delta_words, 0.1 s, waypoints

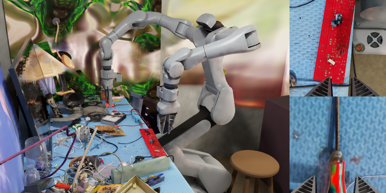R -239 789 2023, 0 100 0, 40 0 -91, 54. L 96 686 1405, -6 98 16, 93 0 38, 27. Camera 817, 0 34 94, 100 0 0

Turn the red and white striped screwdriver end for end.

R down 6 near 2 tipaway 0 open 2 L tipaway 0 open 1
